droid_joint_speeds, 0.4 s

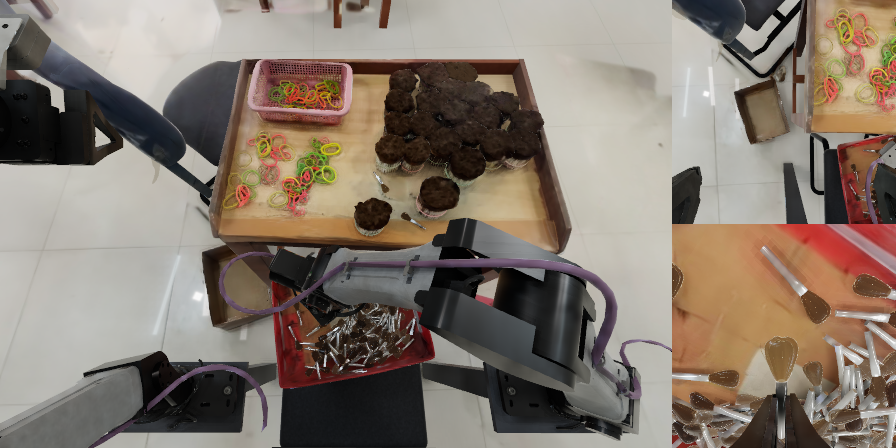R joints 67 137 82 -35 0 27, 156 59 -96, 0 -1 -100, 65 -76 1, 4. L joints 12 74 91 -80 6 10, 272 348 298, 45 -1 -89, 0 -100 2, 90. Camera 56 52 578, 38 0 -92, 0 -100 0

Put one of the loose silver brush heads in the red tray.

[0.00, 0.12, 0.00, 0.11, 0.00, 0.00, 1.00, 0.00, 0.00, 0.00, 0.00, 0.00, 0.00, 0.00]
